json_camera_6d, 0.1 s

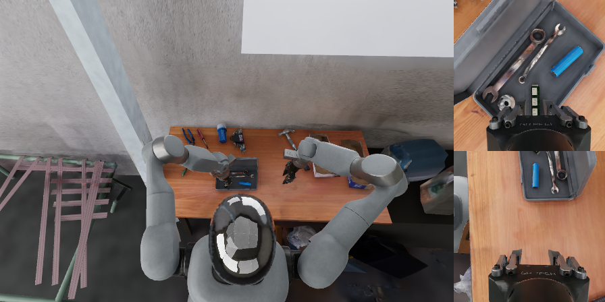R 295 146 1366, -20 52 83, 14 -82 55, 48. L 7 180 1467, 17 43 89, 65 63 -43, 30. Camera 1343, -1 -55 -83
{"right": {"position": [0.295, 0.146, 1.366], "rotation": [-0.969, -0.225, -0.097, 0.137, -0.825, 0.549], "gripper": 0.048}, "left": {"position": [0.007, 0.180, 1.467], "rotation": [0.745, -0.646, 0.167, 0.645, 0.634, -0.426], "gripper": 0.030}}

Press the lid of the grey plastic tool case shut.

{"right": {"position": [0.295, 0.146, 1.367], "rotation": [-0.969, -0.226, -0.097, 0.137, -0.825, 0.548], "gripper": 0.048}, "left": {"position": [0.006, 0.166, 1.447], "rotation": [0.745, -0.645, 0.168, 0.645, 0.634, -0.427], "gripper": 0.030}}
